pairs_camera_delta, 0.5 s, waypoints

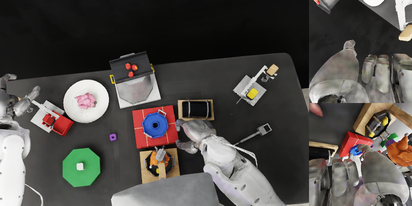R 85 114 1005, -38 25 89, -8 95 -30, 30, tips -42 -75 198, -39 -112 197, -19 -77 100, 0 -79 94, 19 -84 81. L -405 -51 904, 35 -47 81, -90 -40 16, 74, tips -54 58 200, -53 144 200, -17 76 101, 2 78 95, 21 81 85. Camera 1073, 0 -32 -95

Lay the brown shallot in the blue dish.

R: position x=+92 y=+40 z=+31 rotation rx=+0.5 ry=-1.4 rz=+17.3 grip=+2 | L: position x=+0 y=+0 z=+0 rotation rx=+0.0 ry=+0.0 rz=+0.0 grip=+3 thumb thumb_x=+0 thumb_y=+1 thumb_z=+0 index index_x=+0 index_y=+0 index_z=+0 ring ring_x=+0 ring_y=+0 ring_z=+0
